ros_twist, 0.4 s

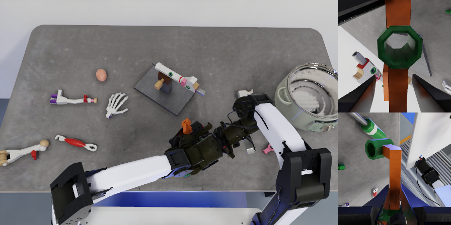R 240 -131 137, -36 72 -59, -82 5 57, 12. L 313 -71 163, 82 -6 -57, -36 73 -59, 45. Camera -1 4 928, 43 -2 -90, 0 -100 2

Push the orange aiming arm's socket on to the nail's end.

right_twist: {linear: {x: 0.000, y: 0.000, z: 0.000}, angular: {x: 0.00, y: 0.00, z: 0.00}}
right_gripper: {position: 0.000}
left_twist: {linear: {x: -0.001, y: -0.001, z: 0.000}, angular: {x: 0.00, y: 0.01, z: 0.01}}
left_gripper: {position: 0.000}
